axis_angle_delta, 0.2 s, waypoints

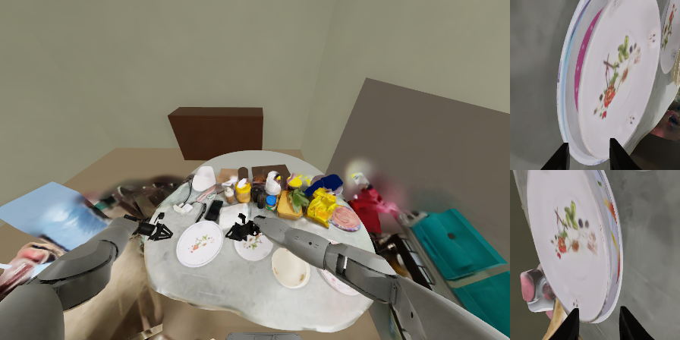R 525 206 88, -1 81 -59, 0 -59 -81, 25. L 526 535 90, 1 -81 -59, 0 -59 81, 25. Base. Camera 155 59 880, 77 0 -64, 1 -100 0

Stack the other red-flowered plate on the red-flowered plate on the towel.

right position: 0.3 1.0 -0.4; rotation: 0.36 -0.74 -0.57 0.6; gripper: 2.6
left position: -0.4 -1.6 -1.5; rotation: 0.14 0.57 -0.81 1.5; gripper: 2.6
base: 0.0 0.0 0.0
